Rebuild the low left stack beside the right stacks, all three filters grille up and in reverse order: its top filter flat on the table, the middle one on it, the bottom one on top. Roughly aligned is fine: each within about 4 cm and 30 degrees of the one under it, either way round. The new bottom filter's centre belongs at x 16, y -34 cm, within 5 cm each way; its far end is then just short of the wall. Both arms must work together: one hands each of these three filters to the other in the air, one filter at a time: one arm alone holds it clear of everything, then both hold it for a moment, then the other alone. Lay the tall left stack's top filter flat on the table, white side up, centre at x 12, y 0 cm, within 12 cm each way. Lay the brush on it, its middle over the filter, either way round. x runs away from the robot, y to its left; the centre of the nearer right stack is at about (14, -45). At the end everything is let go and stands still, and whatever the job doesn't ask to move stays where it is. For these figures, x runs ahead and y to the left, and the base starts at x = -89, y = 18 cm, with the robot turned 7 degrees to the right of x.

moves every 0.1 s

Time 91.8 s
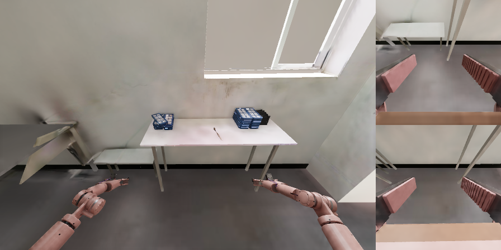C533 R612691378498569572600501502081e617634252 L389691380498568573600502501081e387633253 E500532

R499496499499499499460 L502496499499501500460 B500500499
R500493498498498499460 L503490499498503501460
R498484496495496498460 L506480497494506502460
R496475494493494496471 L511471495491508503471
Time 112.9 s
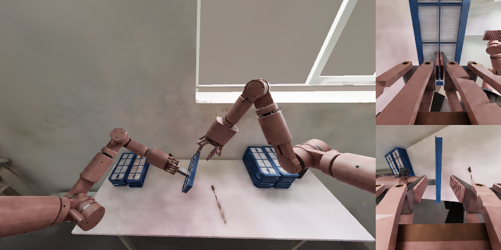C532 R513607352459591509588543480045e581581321 L498629345588543479542410490002e405611305 E500532

R496509501
R492518501
R488527502
R487530502
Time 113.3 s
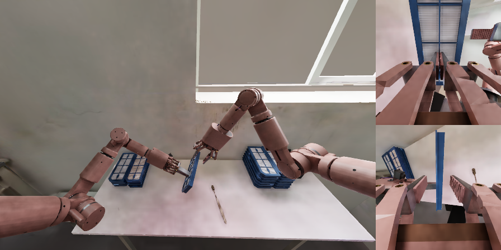C532 R509615354458590510588543480045e581584319 L498629345588543479542410490002e405611305 E500532

R487530501
R491521500
R495512500
R498506500500500500460
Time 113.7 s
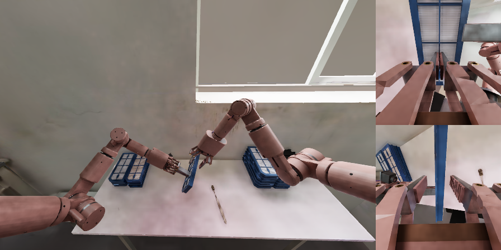C532 R506623354458590510588543480039e580588316 L498629345588543479542410490002e405611305 E500532

R500502500500500500460
R500500500500500500467
R500500500500500500482
R500500500500500500482
R500500500500500500482
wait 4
L500500500500500500521
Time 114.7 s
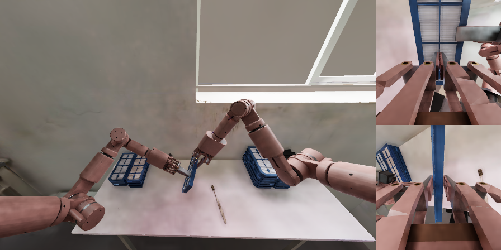C532 R506624354459591510588542480019e580589316 L498629346588543479542410490004e405611305 E500532

L500500500500500500521
L500500500499500500516
hold
hold
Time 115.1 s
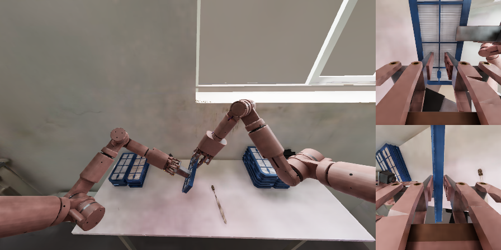C532 R506624354459591510588542480019e580589316 L498630345588543479542410490021e404611305 E500532

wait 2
L495497501
L491495502
R499500499501496499490 L481488505
R499500498503491498490 L471482507
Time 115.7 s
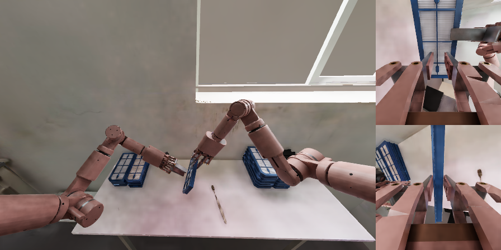C532 R505624354459591509590542484019e580588317 L492626346588543478542410491021e401609306 E500532

R499499497507482496490 L460483510501499506500
R498498496510475494490 L453485511502498511500
R497497494514466492490 L455494510503496517500
R497497493517458490490 L458504509503495522500
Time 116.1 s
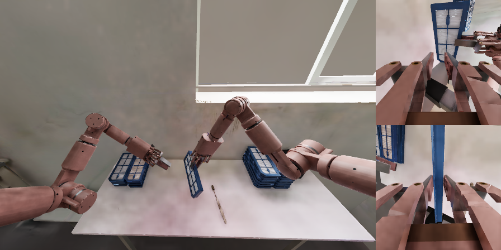C532 R504623351465593508589530535019e580583319 L473622350578561483560420492021e392604312 E500532

R497498493519457489490 L459506507503496523500
R497498493520457490490 L459506507503496523500
R497501493523458490490 L459506507503496523500
R497504494526460491490 L459506507503496523500
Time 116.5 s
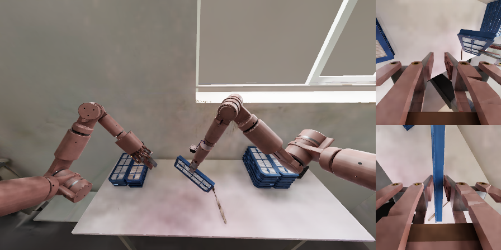C532 R503623348471594519548497588019e581579320 L454625353552585490585447494021e388595318 E500532

R497507493527464493490 L460505507503496522500
R497509494528467496490 L460505507503496523500
R498512494529470497490e530524497 L460505507503496523500
R499514495529473499490e534525495 L460505507503496522500
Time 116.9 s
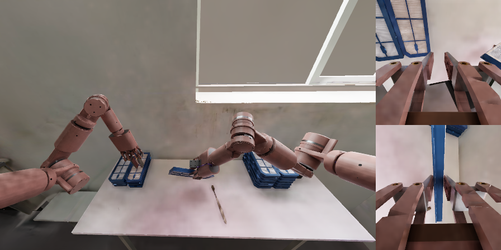C532 R501627346460581543500453588019e592585320 L436627356520598497598480498021e388587323 E500532

R498515493529472500490 L467507505502496518500
R499515494530473499490 L474510504501497515500
R499517494529474499490 L484520502501499509500
R499518493528474499490 L493529501501499504500
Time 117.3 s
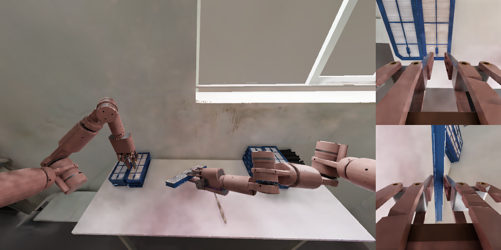C532 R499631344441560554473422557019e609592318 L427632358502600500600498502021e387586324 E500532

R502528495522480499490 L496525499
R503536496516485499490 L498516499e494505497
R502537498508493499490 L499507500e495500499
R503536500 L499502499
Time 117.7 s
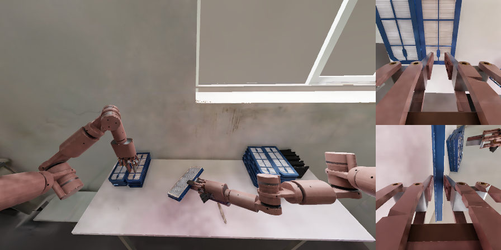C532 R499646343429547553462412527019e622599311 L426639358500600500600500502021e385589322 E500532

R500524499
R500515499
R500507499
hold
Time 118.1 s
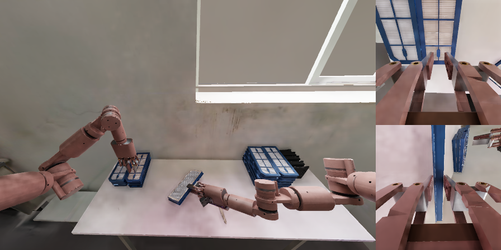C532 R499651343429547553462412528019e622602308 L426639358500600500600500502021e385589322 E500532

R498502502499500499515
R496503504499500498515
R494503504498499496527e491497505
R493503504496499495518e488493509
